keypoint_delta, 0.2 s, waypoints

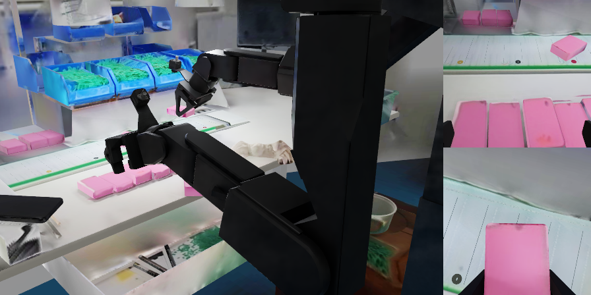R -99 348 1165, -46 84 29, 53 -1 85, 44. L -179 325 815, -61 35 71, 75 -2 66, 99. Camera 405, 0 37 93, 100 -1 0

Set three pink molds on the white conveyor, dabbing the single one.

R497515504524499538478501462 L500502499
